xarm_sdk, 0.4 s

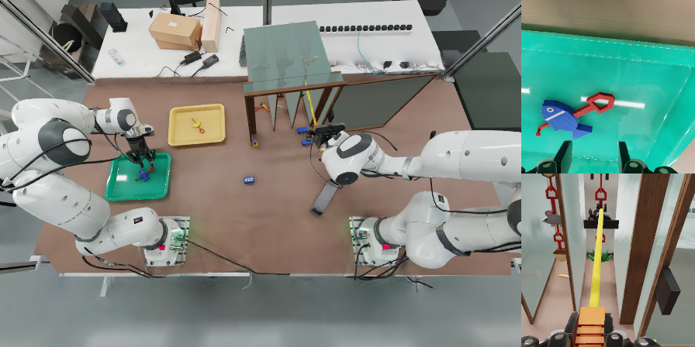R 452 -222 249, 86 8 -51, 11 -99 3, 22. L 348 648 70, -59 0 -80, 10 -99 -8, 42. Camera -33 28 1051, 32 1 -95, -1 -100 -2
right.set_servo_cartesian([452.5, -221.6, 249.0, 176.4, -59.2, 9.4])
right.set_gripper_position(223)
left.set_servo_cartesian([348.1, 648.3, 70.4, -174.4, 36.1, 9.2])
left.set_gripper_position(422)

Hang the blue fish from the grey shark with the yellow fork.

right.set_servo_cartesian([452.7, -221.5, 249.0, 176.2, -59.2, 9.6])
right.set_gripper_position(0)
left.set_servo_cartesian([356.9, 644.2, 67.2, -175.6, 38.8, -13.9])
